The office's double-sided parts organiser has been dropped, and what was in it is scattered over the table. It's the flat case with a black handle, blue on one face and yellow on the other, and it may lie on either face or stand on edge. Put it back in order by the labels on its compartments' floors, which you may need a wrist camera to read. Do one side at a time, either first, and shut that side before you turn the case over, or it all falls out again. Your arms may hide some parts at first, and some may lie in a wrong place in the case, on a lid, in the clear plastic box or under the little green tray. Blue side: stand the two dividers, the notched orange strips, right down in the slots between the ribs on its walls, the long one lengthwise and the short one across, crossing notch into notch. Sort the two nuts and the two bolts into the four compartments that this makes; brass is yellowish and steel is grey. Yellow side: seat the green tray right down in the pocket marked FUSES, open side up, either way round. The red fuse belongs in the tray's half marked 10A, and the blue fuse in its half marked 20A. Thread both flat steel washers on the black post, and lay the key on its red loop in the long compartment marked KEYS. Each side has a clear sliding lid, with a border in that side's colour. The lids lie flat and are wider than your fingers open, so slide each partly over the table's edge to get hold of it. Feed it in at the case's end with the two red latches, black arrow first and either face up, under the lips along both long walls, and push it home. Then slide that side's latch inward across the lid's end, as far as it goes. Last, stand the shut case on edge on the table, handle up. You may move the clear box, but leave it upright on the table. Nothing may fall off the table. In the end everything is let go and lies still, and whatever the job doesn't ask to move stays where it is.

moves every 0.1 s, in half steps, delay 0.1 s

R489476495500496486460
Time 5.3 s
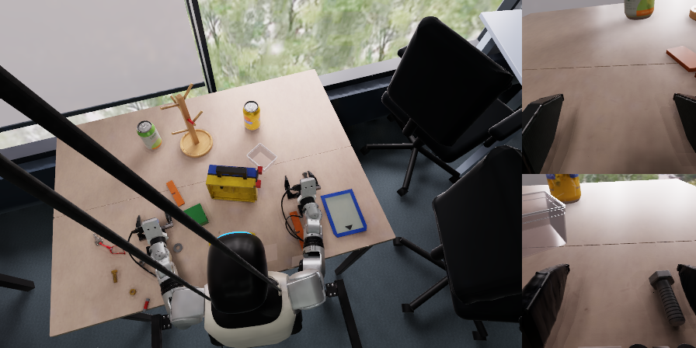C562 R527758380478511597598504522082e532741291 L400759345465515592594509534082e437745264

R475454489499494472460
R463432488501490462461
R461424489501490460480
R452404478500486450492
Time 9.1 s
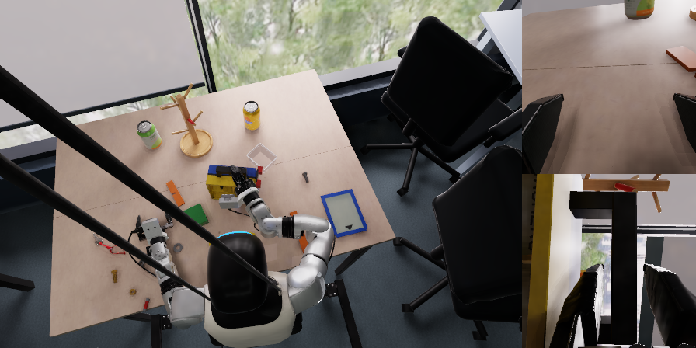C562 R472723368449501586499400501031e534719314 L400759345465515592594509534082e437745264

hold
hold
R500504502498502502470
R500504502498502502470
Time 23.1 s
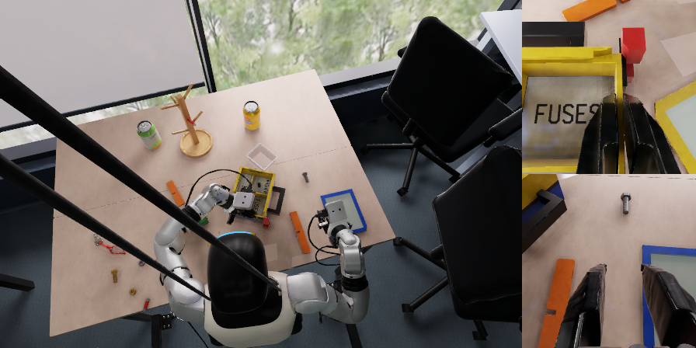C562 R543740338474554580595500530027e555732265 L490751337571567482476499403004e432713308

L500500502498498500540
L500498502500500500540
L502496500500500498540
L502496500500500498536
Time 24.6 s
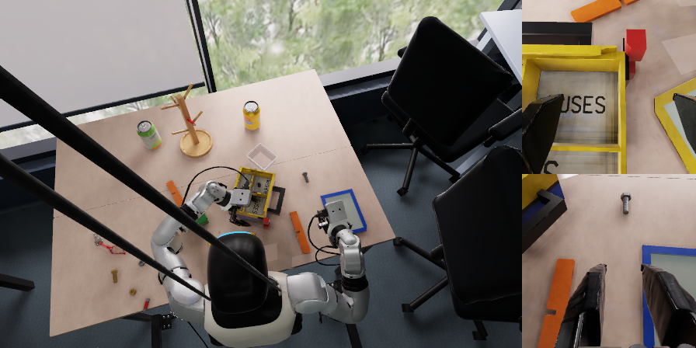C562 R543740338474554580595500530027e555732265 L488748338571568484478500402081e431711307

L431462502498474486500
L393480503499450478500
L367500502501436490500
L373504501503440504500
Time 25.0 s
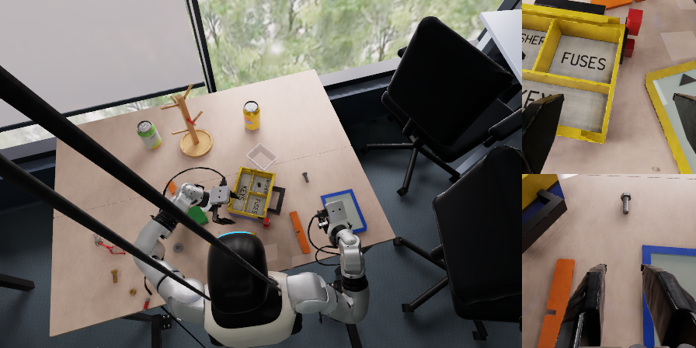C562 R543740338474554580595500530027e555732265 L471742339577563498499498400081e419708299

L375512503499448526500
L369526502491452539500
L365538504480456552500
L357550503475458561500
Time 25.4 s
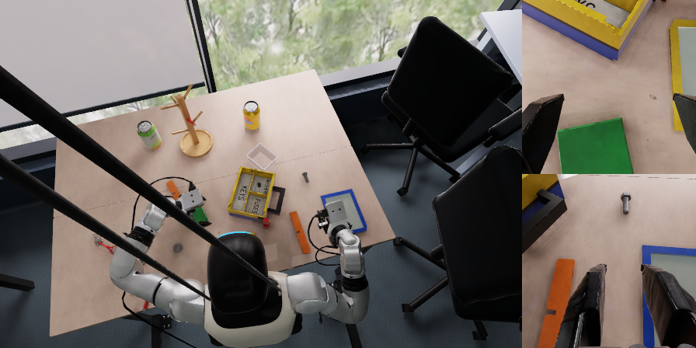C562 R543740338474554580595500530027e555732265 L449744339563575520531500405081e410703287

L401538500479470542500
L444524495487482523500
L478510495495494505500
L488504499
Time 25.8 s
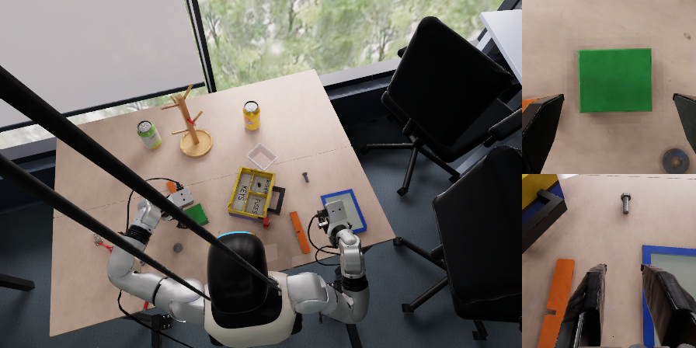C562 R543740338474554580595500530027e555732265 L435749339543588520544499410081e410701287

L492502499
L492504499
L494504497
L496504498
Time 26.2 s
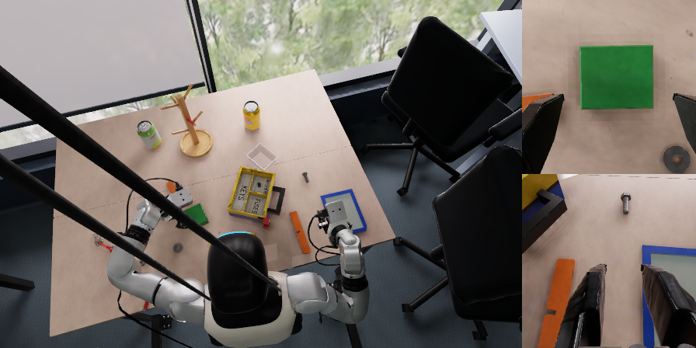C562 R543740338474554580595500530027e555732265 L434749339542588521545499411081e410701287

hold
hold
hold
L517524508
L536546516498498500500
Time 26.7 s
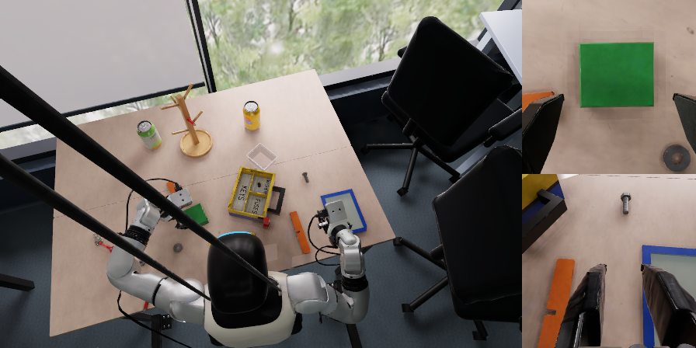C562 R543740338474554580595500530027e555732265 L434749339542588520545499411081e410701287

L533554514
L513550508
L500544504
L503542504
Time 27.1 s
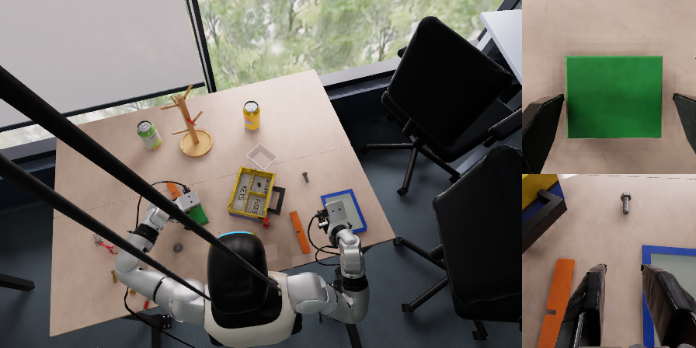C562 R543740338474554580595500530027e555732265 L438759341542589519546497411081e412706290

L502526504
L502512504
L502502502
L504500500
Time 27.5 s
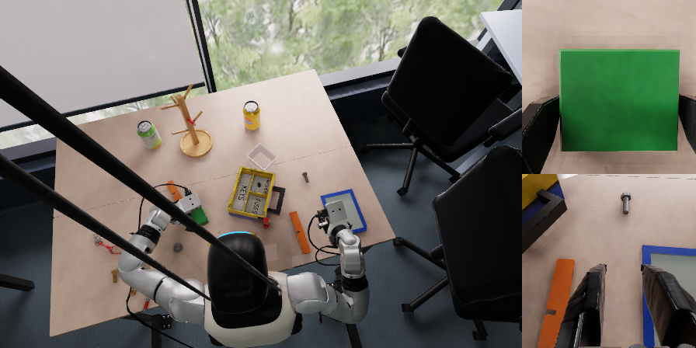C562 R543740338474554580595500530027e555732265 L438763341542589519546498411081e413708291

L504500500
L504500500
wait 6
L502500500500500500460
L500500500500500500460
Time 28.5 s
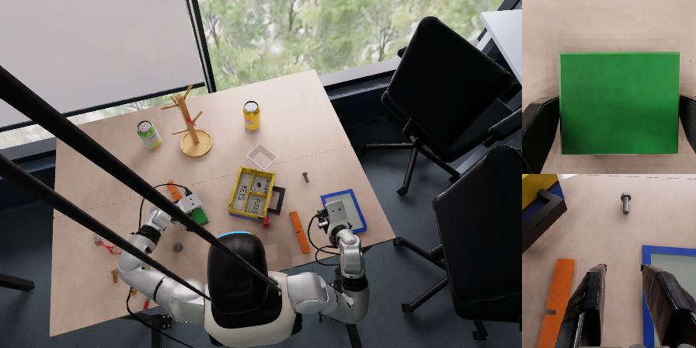C562 R543740338474554580595500530027e555732265 L438763341542589520546498411081e413708291

L500500500500500500460
L500500500500500500460
L500500500500500500460
hold
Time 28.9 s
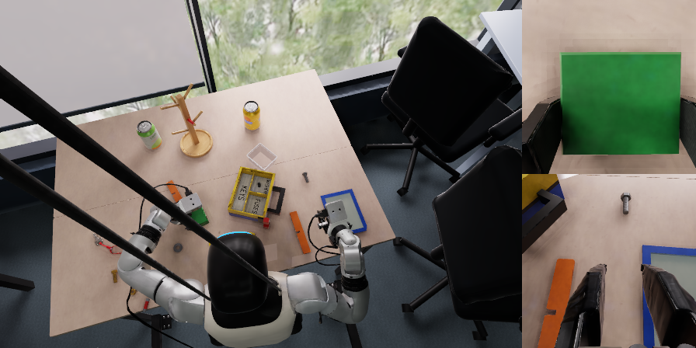C562 R543740338474554580595500530027e555732265 L438763341542589520546498411073e413708291

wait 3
R464484502506480521491 L502474500
R427468501511460540491 L504448500500500496490
R399456502515446556495 L522432499503500476490
R393452501517442558500 L540432499505500458490
R391452499515440560500 L566422500508500434490
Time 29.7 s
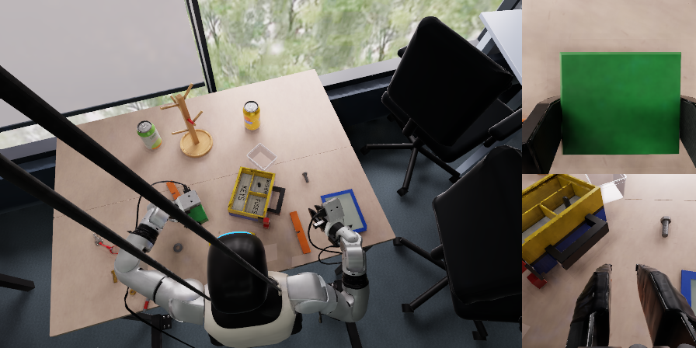C562 R532735339448540575585517550019e554733267 L440756341547586520546496411073e412706290

R392454497515440560500 L579410499510502419490
R392454497513440560500 L584398502511502411490
R394456495513440560500 L584390506513500409490
R394454493513440560500 L584388504513500407490
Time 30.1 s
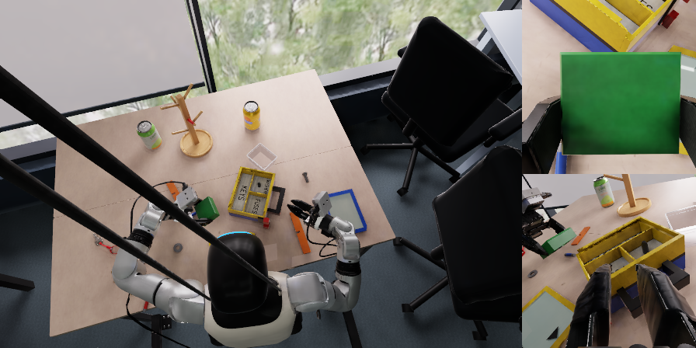C562 R514727339416509554553535577019e551736275 L453743340580556522540478411073e411708287

R394456491513440560500 L584388502513500407490
R396456492513440558500 L580386502513500407490
R398458492513440556500 L578386501513498407490
R432476494508460535500 L574386501513498407490e541576507
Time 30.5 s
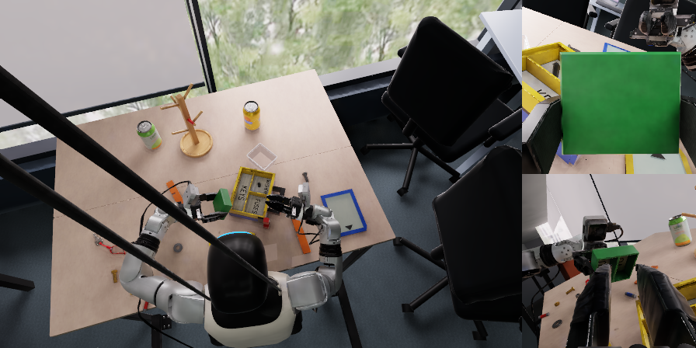C562 R496718339406472522509539591019e542739286 L469728340597506523524464410073e413716286

R464494494504480515500 L570388500513498409490e557582511
R489500495502492502500 L540422501509498441490
R491494495502494502500 L512458501507496475490
R491494495 L496486502503496494490
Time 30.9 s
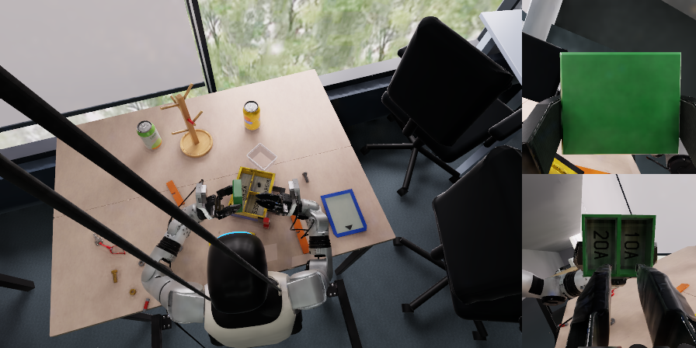C562 R491717339408462511495538592019e537740291 L480713340590462523508462408073e421728288

R491492495 L498492498
R493494495 L498494498
R495496495 L498494498
R496496498 L498494498
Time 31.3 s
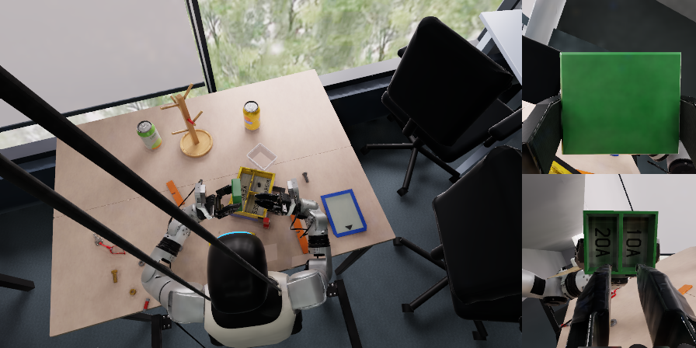C562 R490717339408462509494538592019e537740291 L480712340589461524508462408073e421728287

hold
hold
hold
hold
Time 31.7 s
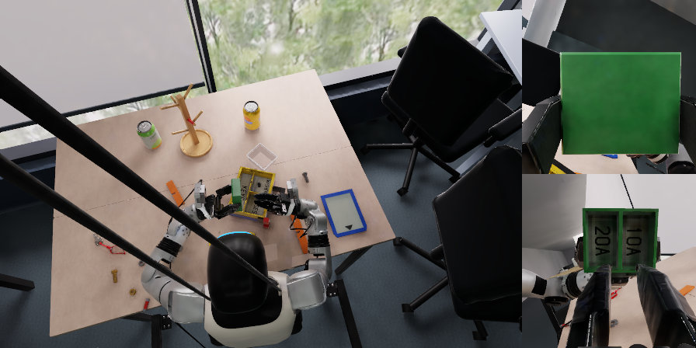C562 R490717339408462508493537593019e536740291 L480711340589460524508462408073e421728287

R480492500
R460486501
R447482502502498502500
R447484502
R453486502
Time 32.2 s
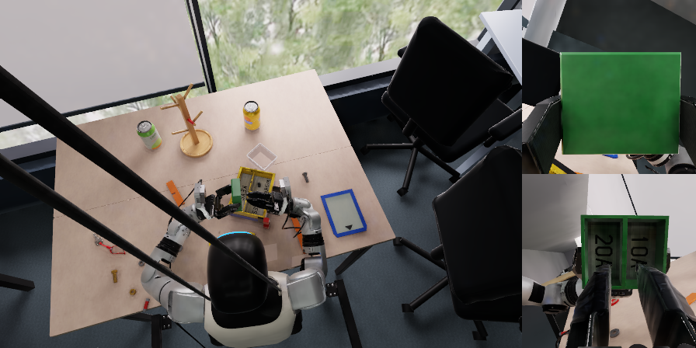C562 R483714339409460508491537593019e533740293 L480711340589460524508462408073e421728287

R457488503
R473496503
R486502502
R496504502
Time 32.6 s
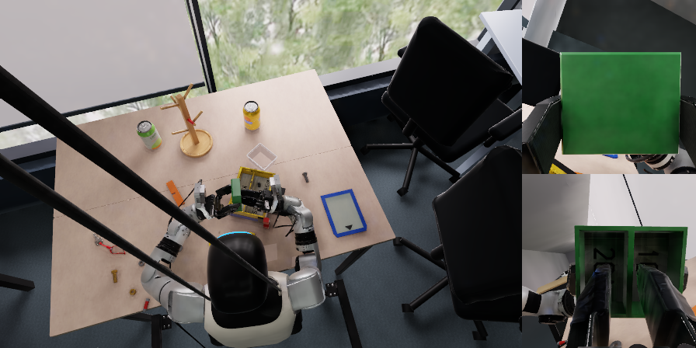C562 R477711339409460507491537593019e530740295 L480711340589460524508462408073e421728287

R498504502
R498504502
hold
hold
hold
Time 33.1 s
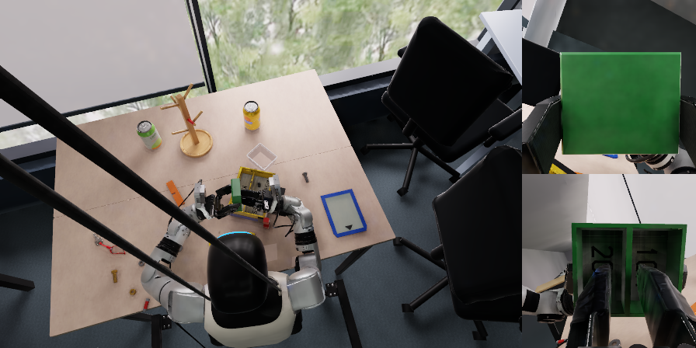C562 R477712339408461508492537593019e530740295 L480711340589460524508462408073e421728287

R500500500500500500482
R500500500500500500482
R500500500500500502493
hold
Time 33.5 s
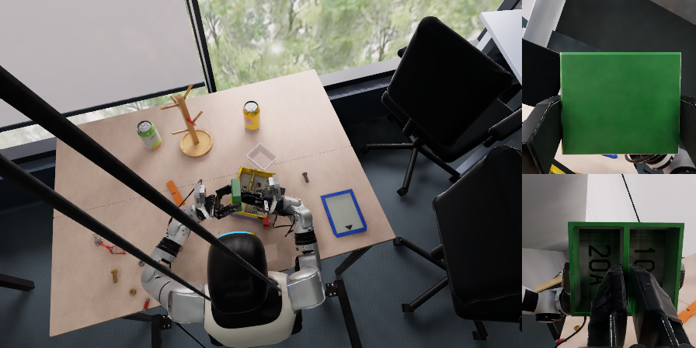C562 R477712339408461508492537593004e530740295 L480711340589460524508462408073e421728287

hold
hold
hold
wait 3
L500500502500500500514
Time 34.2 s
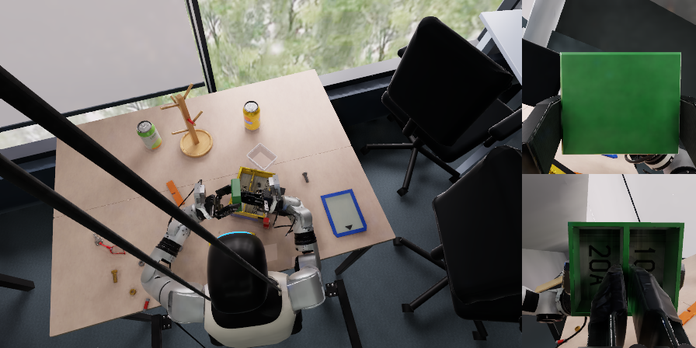C562 R477712339409460508492537593004e529741295 L480711339589460524508462408073e421728287

L500500500500500500510
L500500500500500500509
hold
hold
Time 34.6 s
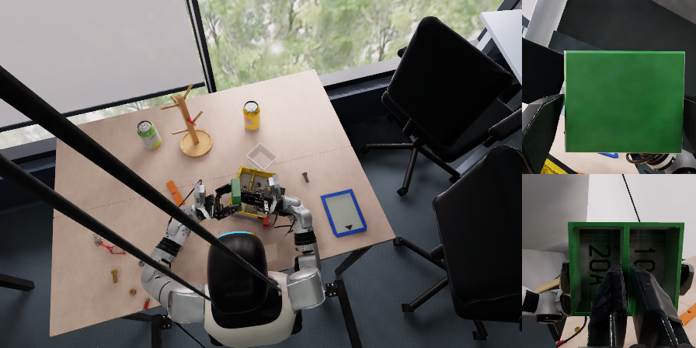C562 R477712339409460508492536593004e529741295 L479712340589460524508462408081e420728287

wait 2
L475512493
L449524486
L432526482483494504500
L432518480469486506500
L435508472444482517500
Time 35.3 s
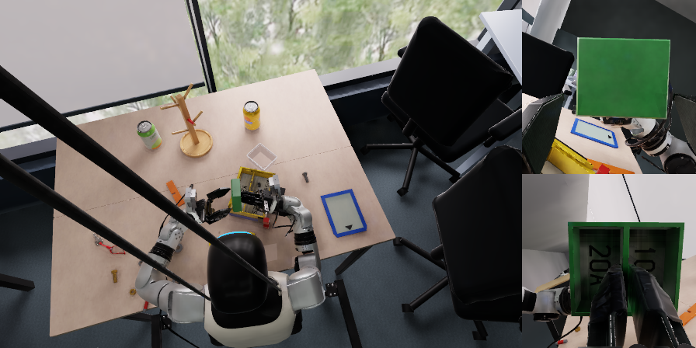C562 R477712339409460508492536593004e529741295 L471716338589463529511458410081e416725282

L439502469427482523500
R508506499498512468497 L451502470434488526500
R516512498497526437497 L467504474449494522500e480442463
R518520498498526417497 L470510480459498521500e497494475
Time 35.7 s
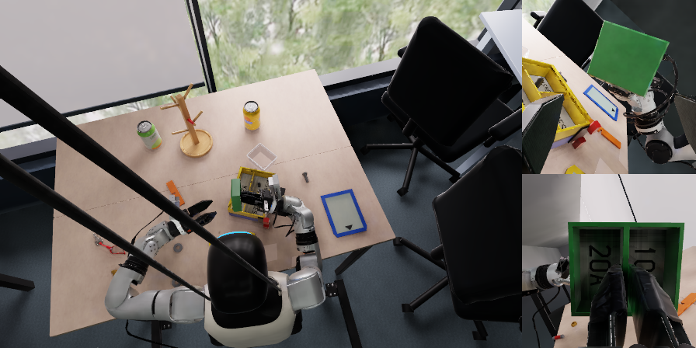C562 R477713340407465510496538592004e530740295 L461717333588489546528433431081e407712270

R512526503496522415497 L466514480461498526500
R508542517495514411497 L447532472458498549500
R509554523493508409497 L428554459454500569500
R513572528493502407497 L413580449461500588500
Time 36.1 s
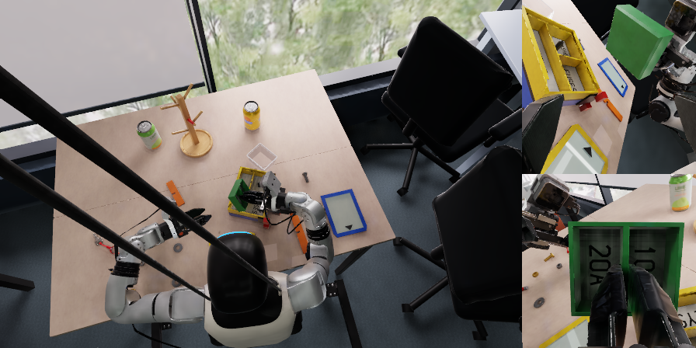C562 R479716341404515524527531591004e538732302 L456720329587513547539424448081e407713268

R517582530493496407497e509396559 L408592447475498592500
R528588532499492405497e509390545 L402604446495496594500
R537588529501488407497 L395602449508496598500
R544586517507482410497 L385598454524494600500
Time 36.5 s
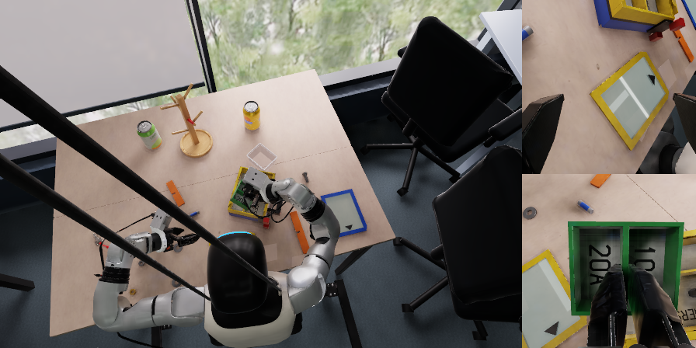C562 R482729346431570520536509593004e539712314 L439738317563567539578450461081e406705261

R558582517515480411497 L378596455532492601500
R547554514513488441497 L412558475526494568500
R525524511507496475497 L454516499518500538500
R507500511504502497497 L481496508506502515500
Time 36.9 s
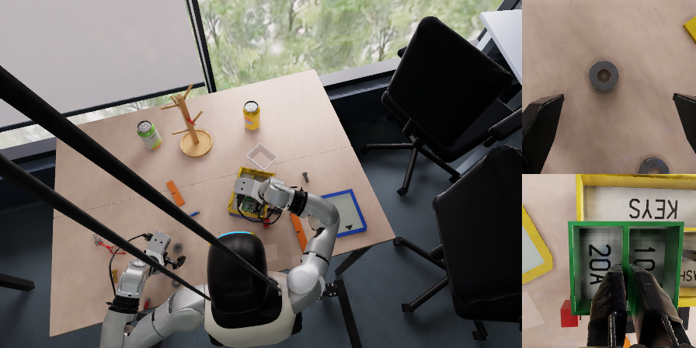C562 R489741346466592517524491597004e536701318 L424753310526582551592495461081e410711247

R499490512506502503497 L488502499
R498488514506502503497 L490504497
R498486514506502503497 L490506497
R499488512506502503497 L492506497
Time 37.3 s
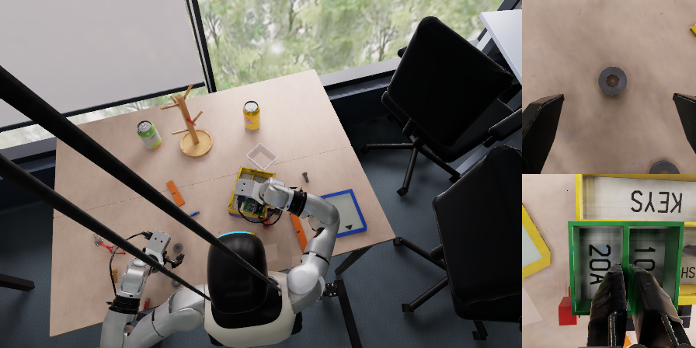C562 R490742346467593517524490597004e536701318 L423752311524582552592499460081e410711247

R499490510 L494504497
R497492506 L498504496
R500496504
hold
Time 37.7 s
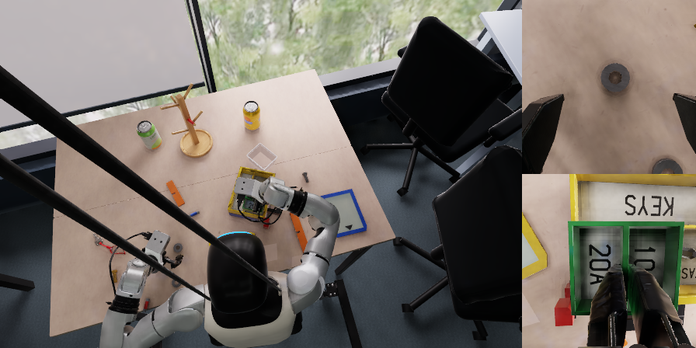C562 R489741347467592519524489596004e536701318 L422752310523583552592499460081e410711247

hold
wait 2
R500508502500500502497
R500514504501500506497
R504514502
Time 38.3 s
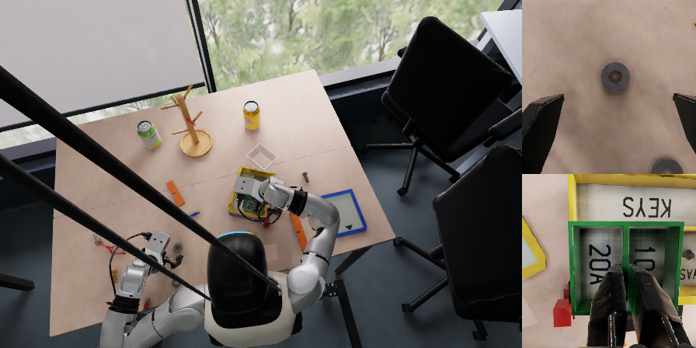C562 R489741348466592519524489596004e536701318 L422753310523583551592499460081e410711247

R508508501
R506506497
R505510495
R500512496e504496498
